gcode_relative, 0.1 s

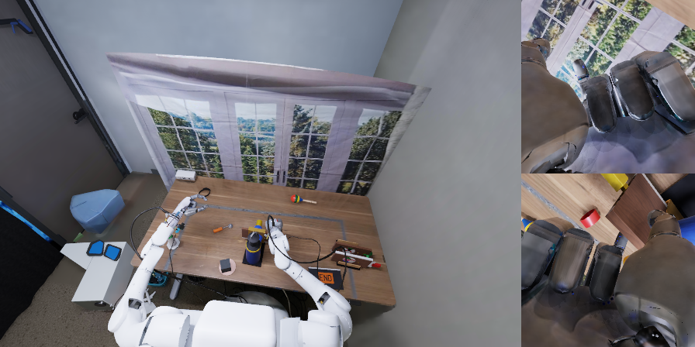R 530 -91 130, 2 -9 -100, -99 14 -3, 31, tips -46 -148 227, -42 -187 226, -17 -148 123, 4 -150 118, 19 -160 112. L 598 266 302, 29 -89 -34, 95 31 -1, 32, tips -69 139 224, -69 180 224, -34 144 124, -13 145 122, 3 152 113. Camera -98 -29 1280, 69 1 -72, 5 -100 4

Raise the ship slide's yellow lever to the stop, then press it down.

T1 G91 G1 X-0.9 Y0.1 Z5.1 A0.0 B0.0 C0.0 S33.2
T2 G91 G1 X0.0 Y0.0 Z0.0 A0.0 B0.0 C0.0 S33.8
